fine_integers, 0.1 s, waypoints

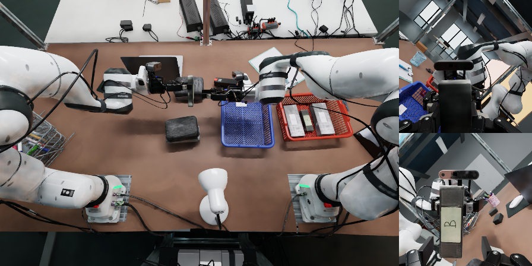R 406 31 260, 1 100 0, 70 -1 -71, 70. L 424 88 297, -4 -100 0, -70 3 72, 42. Camera -11 34 933, 32 2 -95, 0 -100 -2
40591,3095,25993,-14852,-6008,-6214,7003,42387,8771,29696,14673,-6355,5703,4204

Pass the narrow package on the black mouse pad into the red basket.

40607,3028,26138,-14864,-5969,-6191,7002,43228,8138,29345,14786,-6143,5994,227
